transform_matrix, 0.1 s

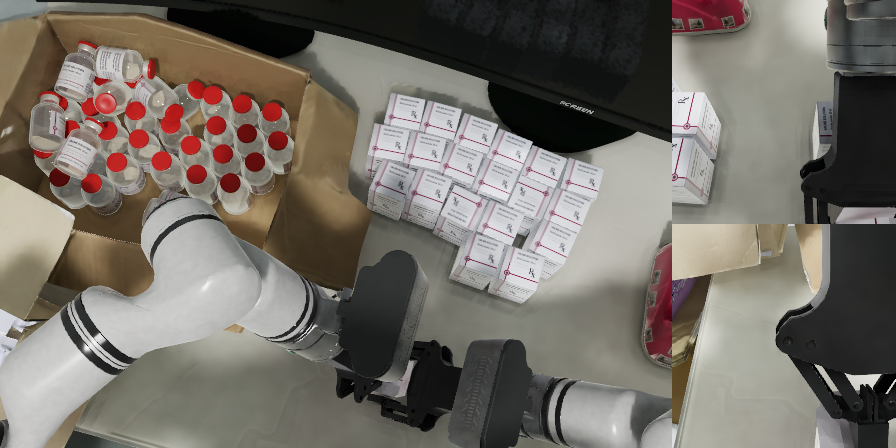R 246 -37 45, 24 68 -70, 94 -34 0, 43. L 251 -31 95, -16 -44 -88, -94 33 0, 0. Camera 164 24 882, 30 -1 -96, -5 -100 0
right matrix: 0.235 0.941 0.242 0.246 0.655 -0.337 0.677 -0.037 0.719 0.000 -0.695 0.045; gripper: 0.043
left matrix: -0.296 -0.942 -0.156 0.251 -0.832 0.335 -0.443 -0.031 0.469 -0.001 -0.883 0.095; gripper: 0.000

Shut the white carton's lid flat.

right matrix: 0.233 0.942 0.242 0.247 0.655 -0.336 0.677 -0.037 0.719 0.001 -0.695 0.046; gripper: 0.039
left matrix: -0.296 -0.942 -0.159 0.246 -0.831 0.336 -0.444 -0.030 0.472 0.001 -0.882 0.083
